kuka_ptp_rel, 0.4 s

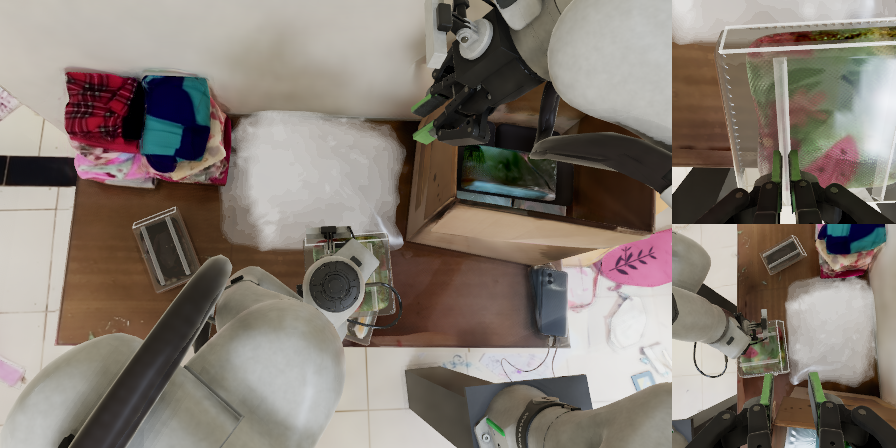R joints 41 -14 -27 -123 25 112 -75, 460 -87 565, -8 49 -87, 99 -9 -14, 36. L joints -51 19 5 -157 -4 180 -40, 284 35 163, 6 -2 -100, 0 -100 2, 10. Camera 212 78 1129, 21 -7 -98, -9 -100 5

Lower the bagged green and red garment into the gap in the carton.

R: PTP_REL {A1 0.58, A2 3.87, A3 -1.40, A4 3.74, A5 2.75, A6 -4.62, A7 -9.21}
R: GRIP(36.1)
L: PTP_REL {A1 1.53, A2 -5.28, A3 4.22, A4 -0.85, A5 3.81, A6 -1.30, A7 6.08}
L: GRIP(0.0)
